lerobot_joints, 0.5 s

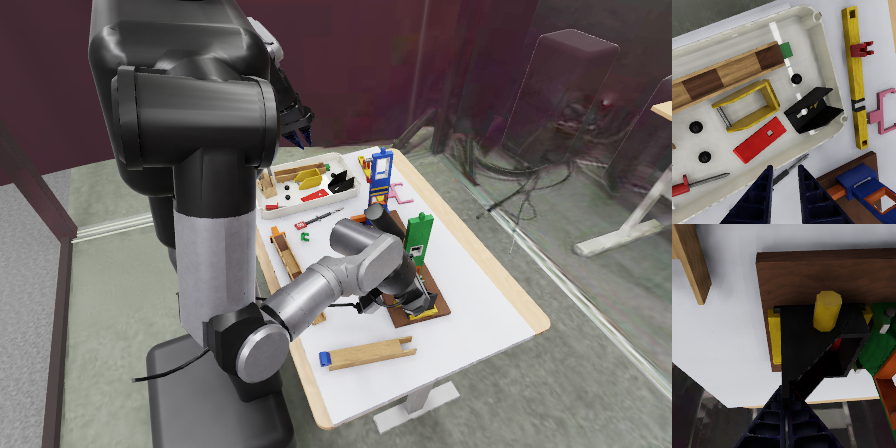R joints 4 -23 20 -112 2 63 126, 346 -236 71, 47 -6 -88, 13 99 1, 4. L joints -10 87 -46 -141 27 59 -56, 258 290 172, 38 2 -92, 87 -34 35, 21. Camera -19 -605 821, 26 64 -72, 92 -38 0
{"right_j1.pos": 4.1, "right_j2.pos": -22.6, "right_j3.pos": 20.0, "right_j4.pos": -112.4, "right_j5.pos": 1.7, "right_j6.pos": 63.3, "right_j7.pos": 125.9, "right_grip.pos": 4, "left_j1.pos": -10.3, "left_j2.pos": 86.8, "left_j3.pos": -45.8, "left_j4.pos": -141.2, "left_j5.pos": 27.1, "left_j6.pos": 58.7, "left_j7.pos": -56.2, "left_grip.pos": 20}

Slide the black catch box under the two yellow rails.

{"right_j1.pos": 3.2, "right_j2.pos": -22.6, "right_j3.pos": 19.8, "right_j4.pos": -111.6, "right_j5.pos": 1.3, "right_j6.pos": 63.6, "right_j7.pos": 125.7, "right_grip.pos": 0, "left_j1.pos": -10.3, "left_j2.pos": 86.8, "left_j3.pos": -45.8, "left_j4.pos": -141.2, "left_j5.pos": 27.1, "left_j6.pos": 58.7, "left_j7.pos": -56.2, "left_grip.pos": 20}
